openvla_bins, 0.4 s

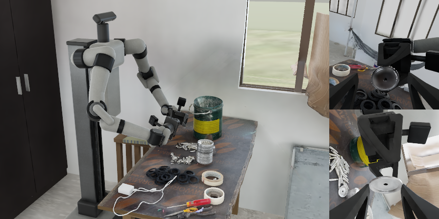R 57 73 1870, 41 -21 89, 31 -88 -36, 40. L 65 54 1900, -3 14 -99, -96 -28 -2, 65. Camera 924, 0 -94 -34

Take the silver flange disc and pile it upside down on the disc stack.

128 128 129 128 128 128 101 128 128 128 128 128 128 187
